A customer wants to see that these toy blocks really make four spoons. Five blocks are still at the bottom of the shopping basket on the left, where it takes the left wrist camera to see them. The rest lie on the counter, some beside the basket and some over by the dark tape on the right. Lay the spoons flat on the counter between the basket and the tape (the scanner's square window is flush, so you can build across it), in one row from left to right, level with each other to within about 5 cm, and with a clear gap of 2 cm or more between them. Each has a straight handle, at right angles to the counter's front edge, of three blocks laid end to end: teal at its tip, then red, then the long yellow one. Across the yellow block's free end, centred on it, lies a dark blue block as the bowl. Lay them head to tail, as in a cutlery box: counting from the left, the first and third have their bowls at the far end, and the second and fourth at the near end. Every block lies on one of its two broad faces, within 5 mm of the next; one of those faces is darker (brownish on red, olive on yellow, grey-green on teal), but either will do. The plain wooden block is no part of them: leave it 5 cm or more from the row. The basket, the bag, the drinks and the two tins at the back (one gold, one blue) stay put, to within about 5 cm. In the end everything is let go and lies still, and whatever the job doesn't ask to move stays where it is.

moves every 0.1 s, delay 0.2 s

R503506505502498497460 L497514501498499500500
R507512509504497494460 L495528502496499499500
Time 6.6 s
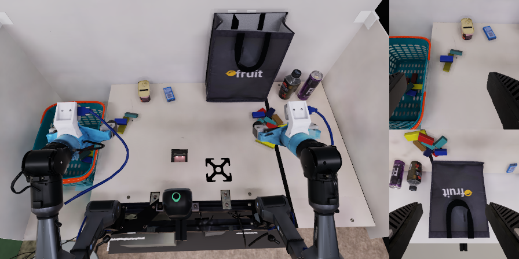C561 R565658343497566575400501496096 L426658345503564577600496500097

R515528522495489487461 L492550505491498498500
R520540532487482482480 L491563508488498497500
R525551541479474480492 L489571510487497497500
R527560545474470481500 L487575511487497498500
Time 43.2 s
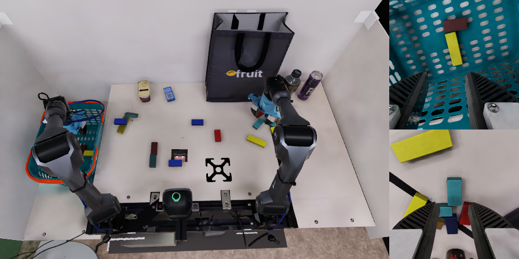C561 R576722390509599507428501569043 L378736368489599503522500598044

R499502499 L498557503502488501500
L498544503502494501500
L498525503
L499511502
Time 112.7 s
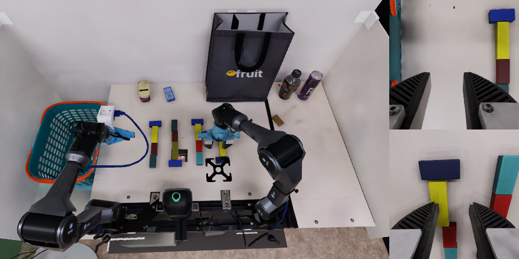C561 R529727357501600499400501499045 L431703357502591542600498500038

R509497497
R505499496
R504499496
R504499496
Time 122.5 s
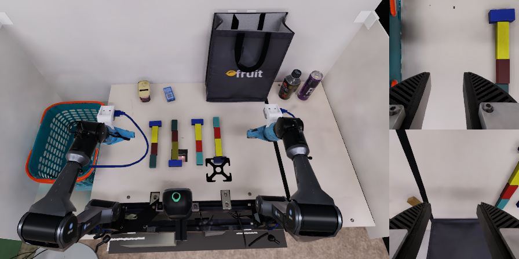C561 R569704357500593538400501498069 L431703357502591542600498500038

R500498501
R500498501
R500498501
hold
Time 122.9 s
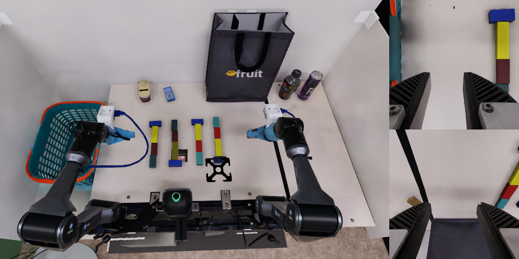C561 R569704357500593538400501498069 L431703357502591542600498500038

hold
hold
hold
hold
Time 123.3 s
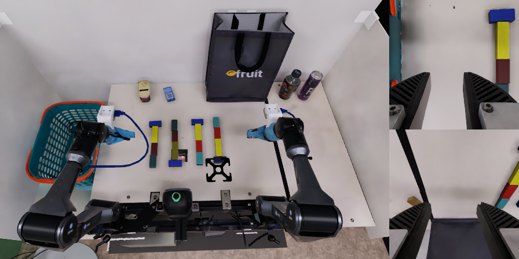C561 R569704357500593538400501498069 L431703357502591542600498500038

done
